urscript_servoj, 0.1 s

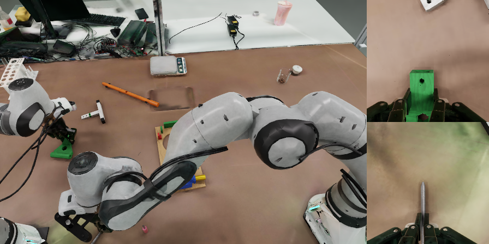R joints 64 61 29 -70 -19 131 -51, 32 256 19, -18 13 -98, 60 80 -1, 7. L joints -16 10 3 -156 3 170 -3, 407 441 18, 6 -2 -100, -22 -98 1, 34. Camera -202 3 857, 62 -6 -79, -10 -99 0
servoj([1.1159, 1.0597, 0.5113, -1.2222, -0.3351, 2.2880, -0.8943]) # right
rq_move(235) # right
servoj([-0.2767, 0.1762, 0.0592, -2.7236, 0.0600, 2.9617, -0.0474]) # left
rq_move(155) # left

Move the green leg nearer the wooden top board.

rq_move(255) # right
servoj([-0.2762, 0.1802, 0.0590, -2.7222, 0.0638, 2.9635, -0.0476]) # left
rq_move(255) # left
